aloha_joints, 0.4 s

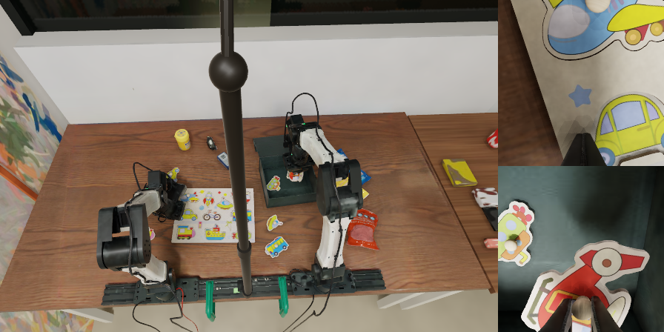R joints 8 111 89 -64 3 0, 381 -205 107, 9 -4 -100, 12 -99 5, 12. L joints 5 87 38 -27 11 21, 274 241 20, 26 -16 -95, -32 -95 8, 0. Camera -199 1 997, 56 -3 -82, -5 -100 0
[0.087, 1.524, 0.666, -0.465, 0.185, 0.367, 0.00, 0.138, 1.929, 1.552, -1.111, 0.050, 0.006, 0.13]

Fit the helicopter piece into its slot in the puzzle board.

[0.088, 1.532, 0.650, -0.477, 0.180, 0.368, 0.00, 0.187, 1.932, 1.674, -1.225, 0.000, -0.326, 0.00]
